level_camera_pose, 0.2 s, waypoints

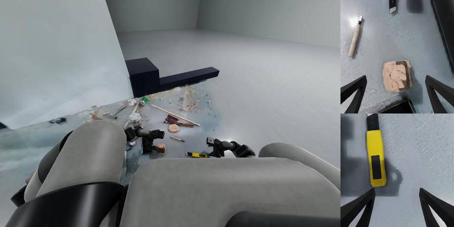R 286 690 288, -47 87 13, 26 0 97, 66. L -80 628 310, 56 82 -11, -19 0 -98, 89. Base. Camera 741, 0 72 69, 100 0 0
R571673322453587513526500597066 L480657327556582489481500402089 B500500500

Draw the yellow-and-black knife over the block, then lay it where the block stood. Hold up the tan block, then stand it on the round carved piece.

R571673322453587513526500597067 B496506489
